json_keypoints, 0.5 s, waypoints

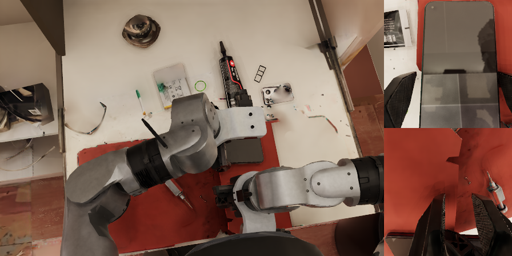R 166 -36 56, 9 32 -94, 0 95 32, 24. L 266 -48 52, 0 -31 -95, -100 4 -1, 81. Camera 97 35 688, 31 -5 -95, -15 -99 0
{"right": {"points": [155.7, -74.1, 169.0, 166.1, -56.4, 48.7, 166.2, -15.0, 62.8]}, "left": {"points": [265.9, -10.3, 165.9, 215.3, -45.8, 51.3, 316.1, -49.5, 52.4]}}

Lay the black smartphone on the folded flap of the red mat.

{"right": {"points": [159.0, -106.2, 211.5, 169.9, -91.6, 90.8, 171.1, -48.8, 104.5]}, "left": {"points": [266.6, 17.4, 207.0, 217.4, -28.7, 95.4, 319.5, -26.0, 96.0]}}
